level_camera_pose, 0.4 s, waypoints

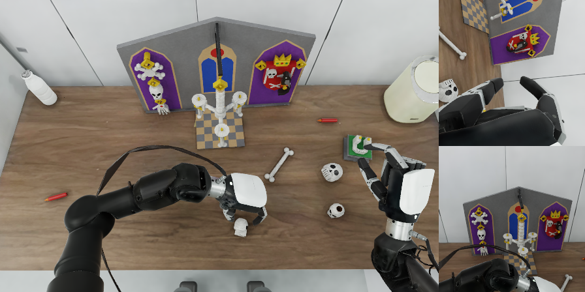R 320 600 249, -42 37 83, 11 -89 45, 24, tips -9 133 178, -5 177 172, -12 129 110, -34 125 105, -51 127 109. L 62 794 138, -11 87 -49, 99 7 -11, 49, tips 56 121 171, 51 191 164, 41 131 105, 62 128 97, 78 128 96. Camera 849, 0 91 41, 100 0 0
R580650312458537583511411545024t500500500i500500500m500500500r500500500l500500500 L516698284489587451599507489049t500500500i500500500m500500500r500500500l500500500

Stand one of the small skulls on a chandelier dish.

R580650312458537583511411545030i500499500 L515706282489587451599507490056t500501500i500499500
